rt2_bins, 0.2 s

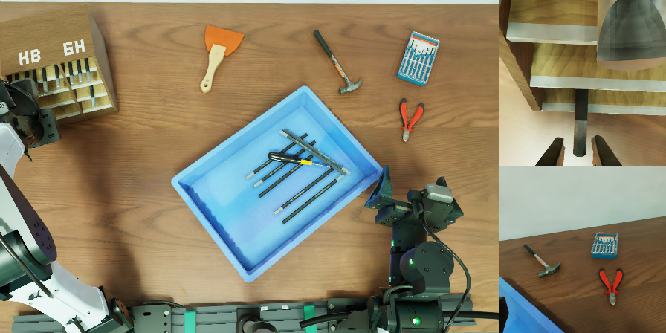R 236 -293 177, 97 -20 -13, -21 -97 -10, 99. L 402 425 59, 46 11 -88, 25 -97 0, 18. Camera 30 30 885, 32 -4 -95, -3 -100 3

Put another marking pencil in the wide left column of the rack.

0 128 128 128 128 128 128 0 115 124 132 128 129 127 212
